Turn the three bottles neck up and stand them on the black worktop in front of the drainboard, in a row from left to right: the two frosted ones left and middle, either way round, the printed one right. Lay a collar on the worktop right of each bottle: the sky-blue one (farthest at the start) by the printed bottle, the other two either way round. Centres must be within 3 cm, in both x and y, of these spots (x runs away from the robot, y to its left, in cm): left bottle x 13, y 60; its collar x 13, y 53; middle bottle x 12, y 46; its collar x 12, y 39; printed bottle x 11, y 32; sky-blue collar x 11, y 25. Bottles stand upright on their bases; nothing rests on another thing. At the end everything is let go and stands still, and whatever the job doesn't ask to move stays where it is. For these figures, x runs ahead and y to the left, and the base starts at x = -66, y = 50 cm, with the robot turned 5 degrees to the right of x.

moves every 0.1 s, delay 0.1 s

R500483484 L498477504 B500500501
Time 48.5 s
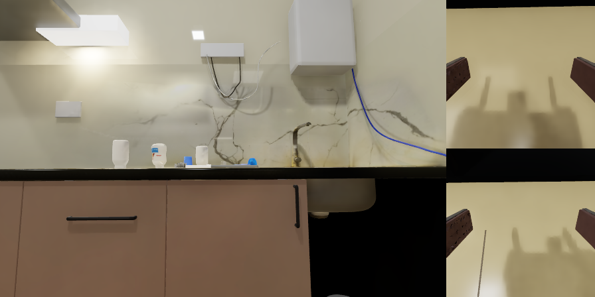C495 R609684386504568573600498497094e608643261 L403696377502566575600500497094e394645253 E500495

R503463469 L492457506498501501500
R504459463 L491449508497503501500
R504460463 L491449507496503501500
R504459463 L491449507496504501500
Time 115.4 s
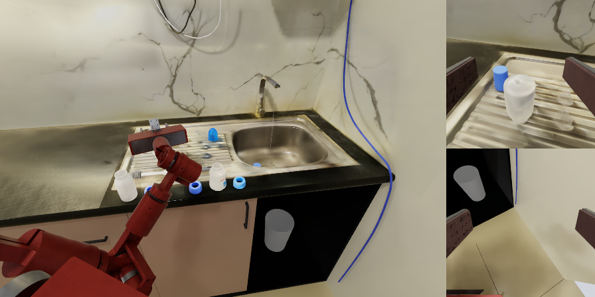C534 R620662287530567567592498461094e556631185 L436593419462523589592499540079e438624314 E523534

L498513503
L499513502
L499513502
L499513502e488502501
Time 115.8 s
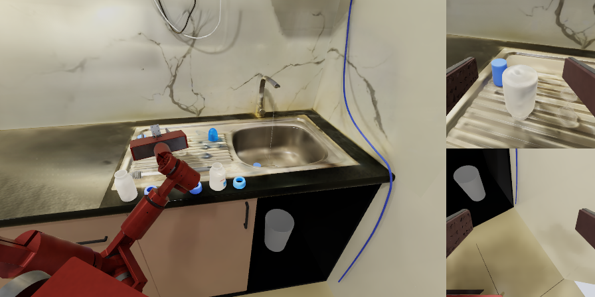C534 R620662287530567567592498461094e556631185 L436599420462523589592499539079e432626314 E523534

L498514502e487502502
L498514503
L499513503
L499513502
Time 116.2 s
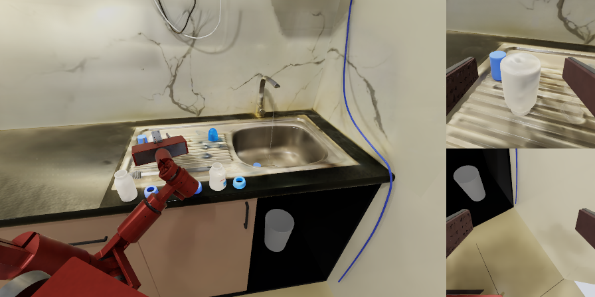C534 R620662287530567567592498461094e556631185 L435605421462523589592499539079e428627313 E523534

L499513502
L499513502
L498514502
L498514503
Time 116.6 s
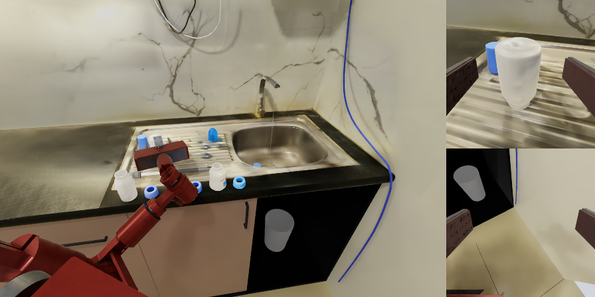C534 R620662287530567567592498461094e556631185 L435611422462523590592499539079e426629312 E523534

L499513503
L497509506
L495507510
L495506511
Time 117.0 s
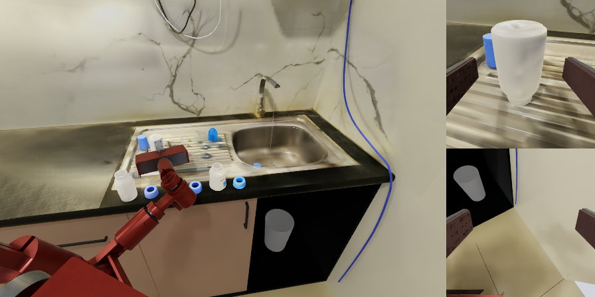C534 R620662287530567567592498461094e556631185 L433615425462524589592499539079e425629311 E523534

L496505510
L495505510
L495506511
L495506512
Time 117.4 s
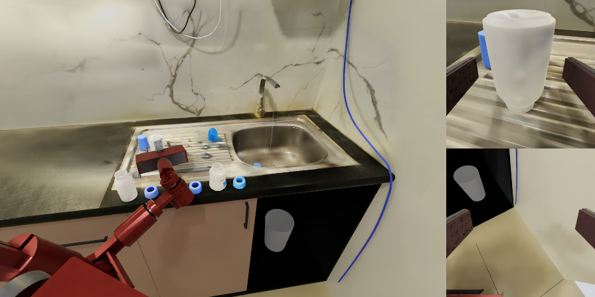C534 R620662287530567567592498461094e556631185 L432618429462523589592499539079e423629313 E523534

L495506511
L497503506500500500460
L499500501500500500460
L500499500500500500471
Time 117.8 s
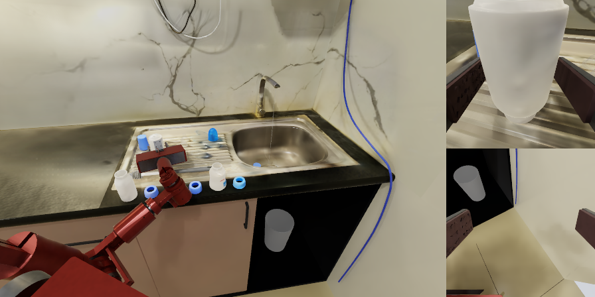C534 R620662287530567567592498461094e556631185 L430620432462523589592500539049e422628314 E523534

L500500500500500500485
L500500500500500500486
L500499500500500500487
L500500500500500500487
L500482500
L500463500
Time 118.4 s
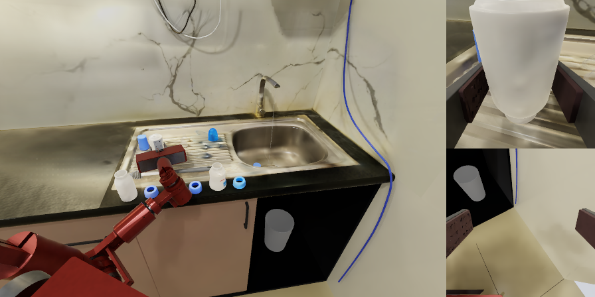C534 R620662287530567567592498461094e556631185 L430618432462524589592500539047e423627316 E523534

L500449500
L500444501
L501466501491505520490
L501490500482511541490
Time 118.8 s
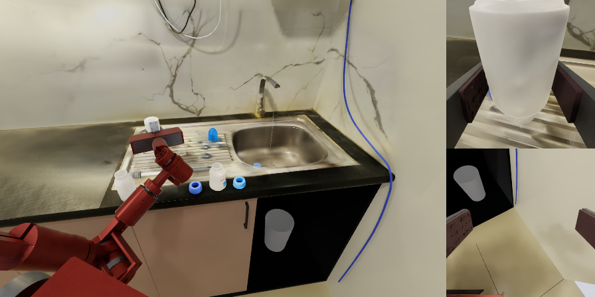C534 R620662287530567567592498461094e556631185 L430598432462523589592514536047e424622323 E523534

L499500500479513547490
L499500500480513547490
L499499500480513547490
L499499500480513548490
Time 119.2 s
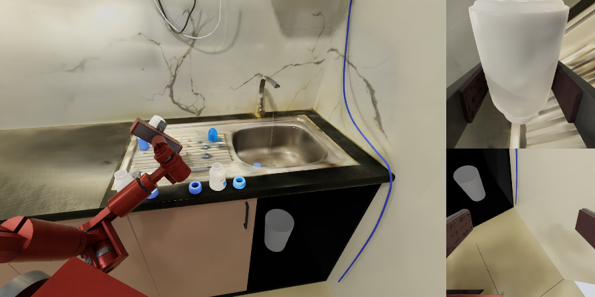C534 R620662287530567567592498461094e556631185 L430599432462524589560580504047e414616330 E523534

L499498501480513548490
L499499501479512547490
L499498500480512547490
L500498500480513546490
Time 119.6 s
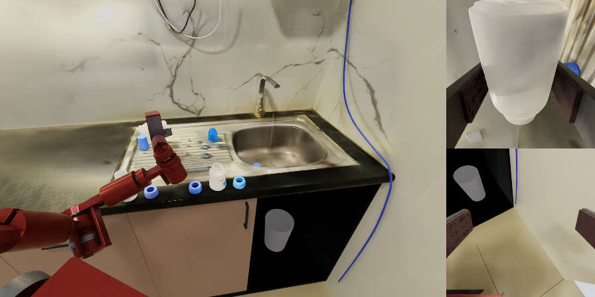C534 R620662287530567567592498461094e556631185 L430599432462524589490595470047e406609337 E523534

L499499501489507526490
L499498501498501506490
hold
hold
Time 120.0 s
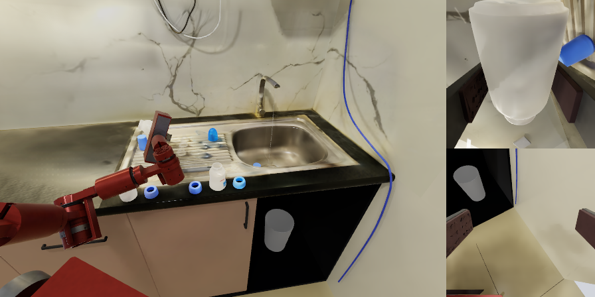C534 R620662287530567567592498461094e556631185 L430598432462524589467586462047e402606339 E523534

hold
L501501499500501501490e500502498
L503503496500502505490e501506495
L507506491500502510490e504512492
L511509487500503514490e507517487
L514511482500504518490e507522482
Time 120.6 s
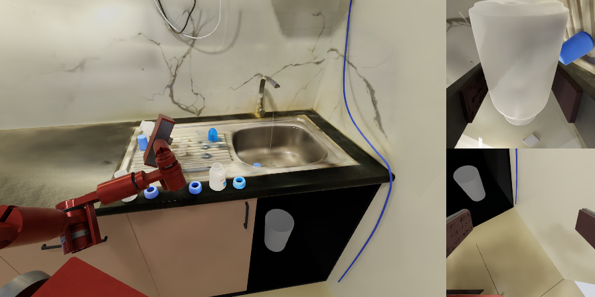C534 R620662287530567567592498461094e556631185 L433600429462519590454581464047e404610336 E523534

L516512477501505521490e507525478
L519512472501505523490e508527474
L521511467501504525490e510528470
L522510463501504526490e510527467
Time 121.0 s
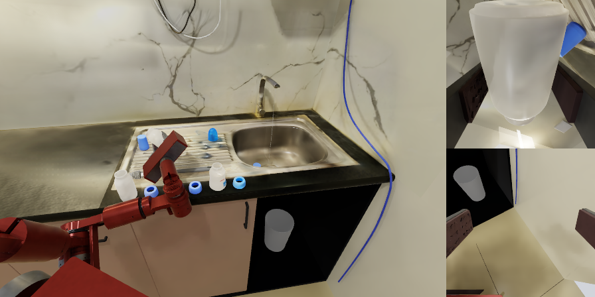C534 R620662287530567567592498461094e556631185 L440605418464504593427560469047e407621325 E523534

L522508459501503526490e508526465
L521506457502502525490e508524463
L520503456502502523490e507521463
L518501456502501521490e506518464
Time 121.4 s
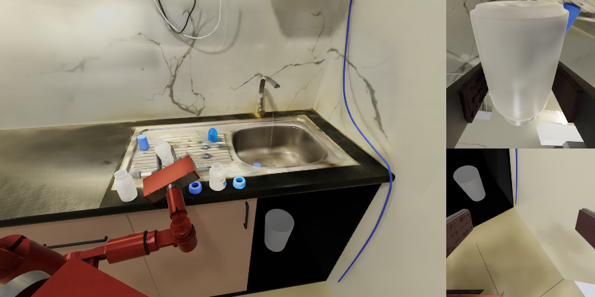C534 R620662287530567567592498461094e556631185 L449607400468488594408528472047e411631311 E523534

L516499458502500519490e506515466
L514498463502499517490e505512470
L511497469502499514490e504508475
L507497477502499510490e502506481
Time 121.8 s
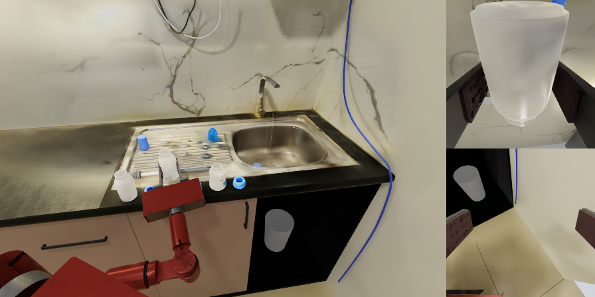C534 R620662287530567567592498461094e556631185 L455606384472478593404505472047e413636299 E523534

L504498487501500505490e501503489
L502499495e500501496
hold
hold
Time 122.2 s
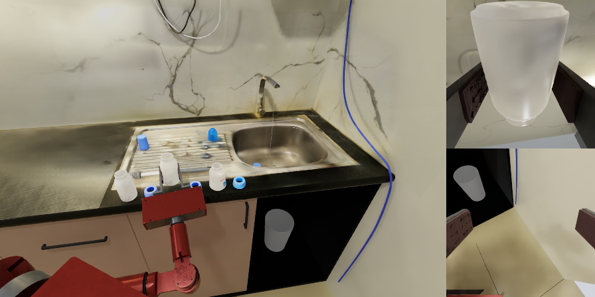C534 R620662287530567567592498461094e556631185 L456606381473476593404501472047e413637295 E523534

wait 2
L500506500
L500512500
L500514499
L500514499e502502490
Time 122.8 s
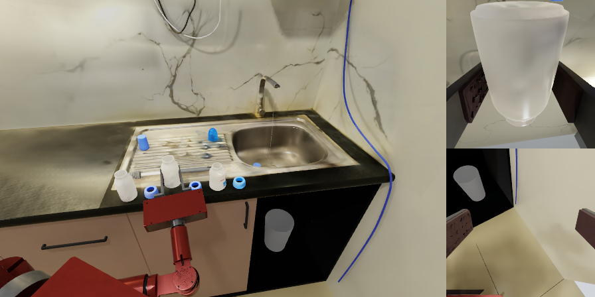C534 R620662287530567567592498461094e556631185 L457609380473476593404501473047e413638294 E523534

L500513500e502502489
L500514500
L500513500
L500510500
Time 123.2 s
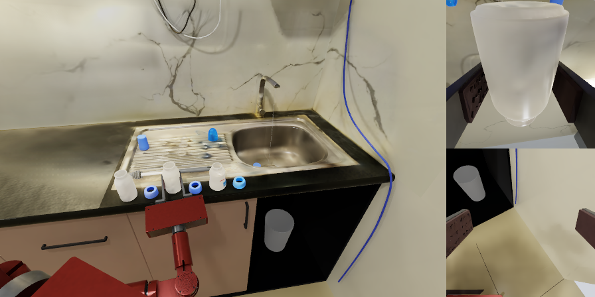C534 R620662287530567567592498461094e556631185 L457615380473476593404501473047e413638291 E523534

L500507500
L500503500500500500527
L500500500500500500527
L500499500500500500515
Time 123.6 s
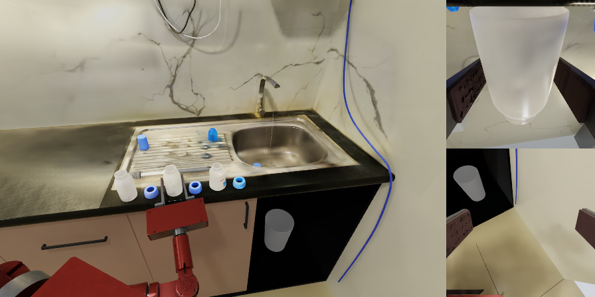C534 R620662287530567567592498461094e556631185 L457617380473476593404501473073e413638291 E523534

hold
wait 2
L501483495500499500508
L503465490500500500508
L504453487500500500515
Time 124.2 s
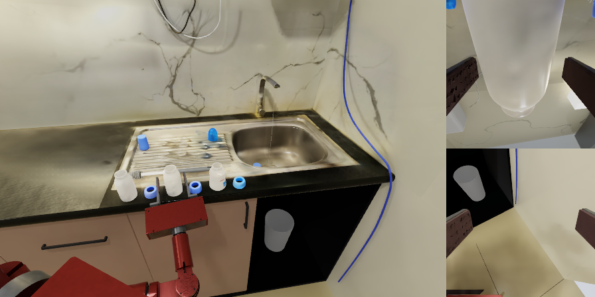C534 R620662287530567567592498461094e556631185 L457610378473476593404500472081e415638290 E523534

L505447485500500500513e517501491
L503468491e513501491
L501493497
hold
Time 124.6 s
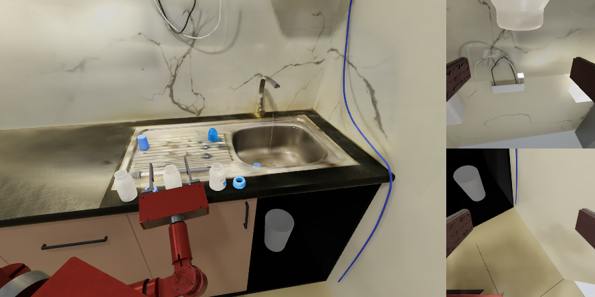C534 R620662287530567567592498461094e556631185 L458596374473475593404501472093e418639289 E523534

hold
hold
hold
hold
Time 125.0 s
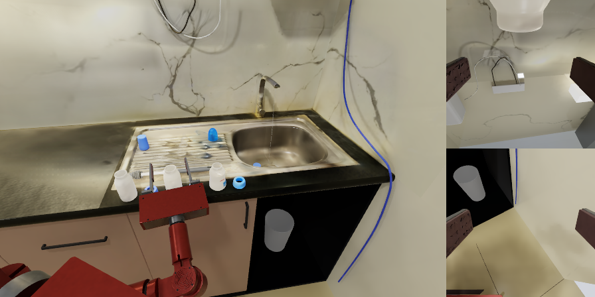C534 R620662287530567567592498461094e556631185 L458596374473475593404501472093e418639289 E523534

hold
hold
hold
hold
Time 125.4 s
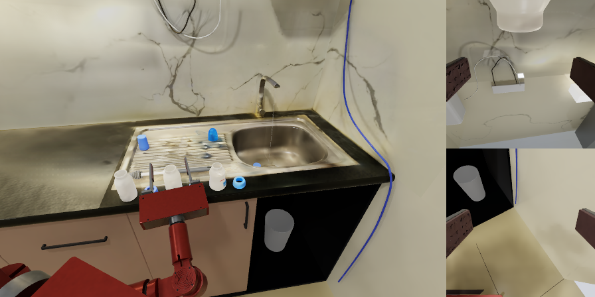C534 R620662287530567567592498461094e556631185 L458596374473475593404501472093e418639289 E523534

hold
hold
hold
hold
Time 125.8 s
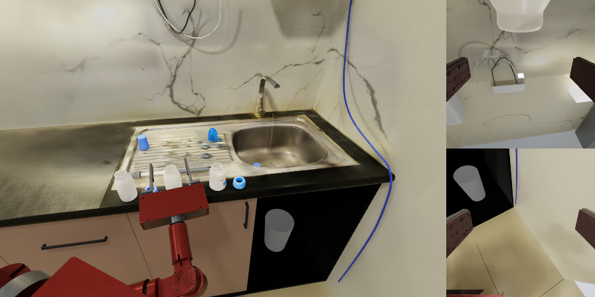C534 R620662287530567567592498461094e556631185 L458596374473475593404501472093e418639289 E523534

done
